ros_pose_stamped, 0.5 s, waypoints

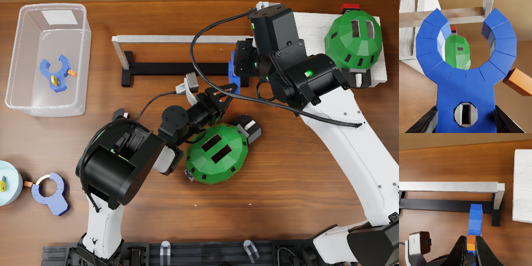R 411 -79 277, 67 16 -72, 6 -98 -17, 10. L 388 -56 128, 62 -78 1, -4 -3 100, 42. Camera 30 32 894, 31 -1 -95, -2 -100 0
right_pose: {position: {x: 0.4114, y: -0.0786, z: 0.2773}, orientation: {x: -0.929, y: 0.005, z: -0.360, w: 0.091}}
right_gripper: {position: 0.0097}
left_pose: {position: {x: 0.3877, y: -0.0555, z: 0.1276}, orientation: {x: 0.672, y: 0.215, z: 0.250, w: 0.664}}
left_gripper: {position: 0.0420}

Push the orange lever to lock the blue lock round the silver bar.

right_pose: {position: {x: 0.4114, y: -0.0786, z: 0.2773}, orientation: {x: -0.929, y: 0.004, z: -0.359, w: 0.091}}
right_gripper: {position: 0.0092}
left_pose: {position: {x: 0.3913, y: -0.0557, z: 0.1450}, orientation: {x: 0.656, y: 0.207, z: 0.264, w: 0.676}}
left_gripper: {position: 0.0000}
